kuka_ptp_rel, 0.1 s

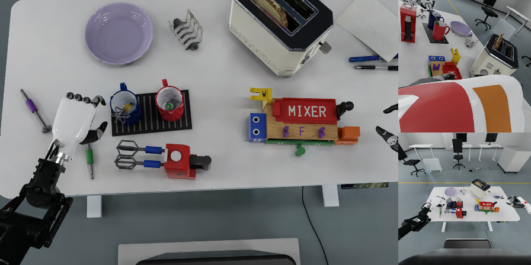R joints -5 -73 58 99 -53 -23 12, 407 -365 246, 52 77 -38, 84 -38 38, 30, tips -50 106 196, -57 157 213, -55 106 159, -75 108 152, -96 111 146. L joints -22 33 -40 -65 123 32 -1, 483 261 116, 36 -66 -66, 86 -4 50, 39, tips 34 106 189, 38 178 197, 42 129 142, 58 138 132, 77 146 123. Camera 166 35 1075, 26 -1 -97, -3 -100 0

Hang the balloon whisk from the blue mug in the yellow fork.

R: PTP_REL {A1 -0.07, A2 0.07, A3 0.03, A4 0.09, A5 -0.02, A6 -0.13, A7 -0.06}
R: GRIP(36.2)
L: PTP_REL {A1 0.14, A2 -0.05, A3 -0.33, A4 0.00, A5 0.17, A6 -0.11, A7 -0.21}
L: GRIP(44.8)
